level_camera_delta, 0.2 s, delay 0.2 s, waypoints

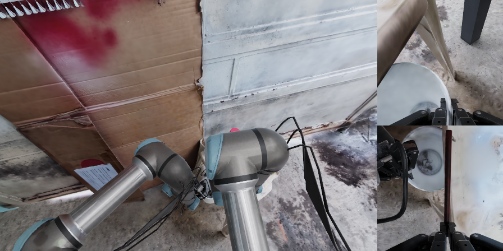R 121 1140 283, 18 97 -17, 92 -11 36, 7. L 23 1297 314, 45 83 -34, -69 8 -72, 10. Camera 1663, -5 82 57, 100 6 0

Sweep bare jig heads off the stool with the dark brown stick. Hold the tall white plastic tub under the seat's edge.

R505478502509500488493 L500500500500500500490
